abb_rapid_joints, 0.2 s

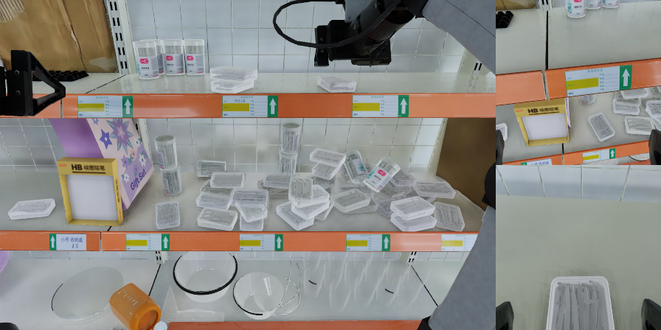R joints 18 88 116 -58 11 6, 393 -211 354, 87 8 -49, 10 -100 1, 85. L joints -40 42 88 -67 -28 -11, 174 263 350, 93 -16 -33, -17 -99 0, 98. Camera -215 -20 438, 89 -2 -46, -2 -100 0
T_ROB_R: MoveAbsJ [18.2,87.9,116.3,-58.4,11.2,5.9], vmax, fine, tool0;
T_ROB_R: g_MoveTo 84.5;
T_ROB_L: MoveAbsJ [-39.9,42.5,87.6,-67.3,-28.3,-10.7], vmax, fine, tool0;
T_ROB_L: g_MoveTo 97.5;

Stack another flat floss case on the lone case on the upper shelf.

T_ROB_R: MoveAbsJ [18.8,86.2,116.6,-59.8,11.7,5.9], vmax, fine, tool0;
T_ROB_R: g_MoveTo 85.4;
T_ROB_L: g_MoveTo 98.2;
